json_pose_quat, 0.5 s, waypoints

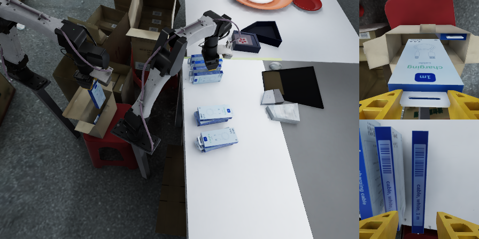R 447 -446 123, 10 -12 -99, -77 -63 0, 35. L 87 -43 114, -1 3 -100, -97 -23 0, 40. Camera -275 -604 865, 46 17 -87, 47 -88 7
{"right": {"position": [0.447, -0.446, 0.123], "rotation": [0.036, 0.901, -0.427, 0.071], "gripper": 0.035}, "left": {"position": [0.087, -0.043, 0.114], "rotation": [0.009, -0.785, 0.619, 0.014], "gripper": 0.040}}

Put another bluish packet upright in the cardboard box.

{"right": {"position": [0.445, -0.447, 0.118], "rotation": [0.039, 0.901, -0.426, 0.067]}, "left": {"position": [0.085, -0.039, 0.103], "rotation": [0.020, -0.784, 0.620, 0.023], "gripper": 0.035}}
